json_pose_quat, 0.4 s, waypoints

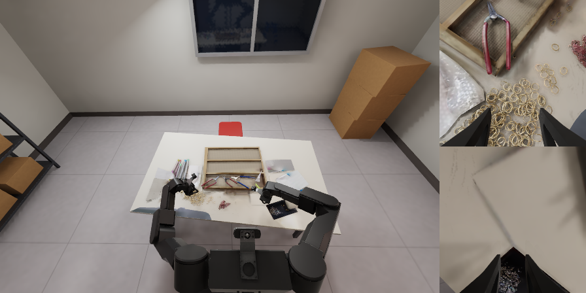R 449 -188 52, 0 2 -100, 88 -47 -1, 25. L 516 282 97, 26 -55 -79, -83 -55 11, 49. Camera -122 73 1216, 68 3 -74, 1 -100 -3
{"right": {"position": [0.449, -0.188, 0.052], "rotation": [0.008, -0.857, -0.515, -0.004], "gripper": 0.025}, "left": {"position": [0.516, 0.282, 0.097], "rotation": [0.196, 0.843, -0.431, 0.256], "gripper": 0.049}}

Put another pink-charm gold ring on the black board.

{"right": {"position": [0.503, -0.044, 0.055], "rotation": [0.008, -0.804, -0.595, -0.011], "gripper": 0.026}, "left": {"gripper": 0.050}}
